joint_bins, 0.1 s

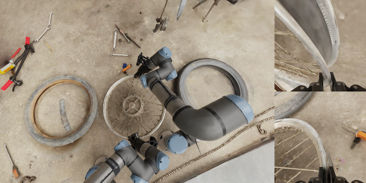R joints -85 -102 -114 -45 126 -45, 538 -189 151, 8 60 -80, 81 -51 -30, 14. L joints -159 -79 -134 -73 126 28, 127 6 127, 47 43 -77, -88 30 -37, 15. Camera 163 -61 1051, 27 -10 -96, -35 -94 0

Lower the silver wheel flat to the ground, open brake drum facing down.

126 126 124 136 132 128 1 126 125 128 127 130 126 1
